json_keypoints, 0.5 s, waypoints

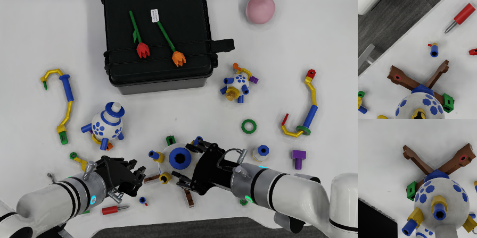R 301 5 169, 36 62 -70, -87 50 -1, 52. L 297 103 147, 34 -44 -83, 64 75 -14, 17. Camera 160 27 977, 27 -1 -96, -5 -100 0
{"right": {"points": [257.1, -68.9, 252.9, 331.9, -13.0, 169.3, 269.4, 22.9, 168.5]}, "left": {"points": [256.4, 155.8, 247.3, 309.0, 117.0, 144.9, 284.9, 88.9, 150.0]}}

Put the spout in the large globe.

{"right": {"points": [255.4, -79.5, 262.5, 329.5, -25.2, 177.1, 266.6, 11.3, 176.7]}, "left": {"points": [233.7, 120.7, 225.9, 275.5, 116.3, 110.8, 245.7, 77.0, 112.1]}}
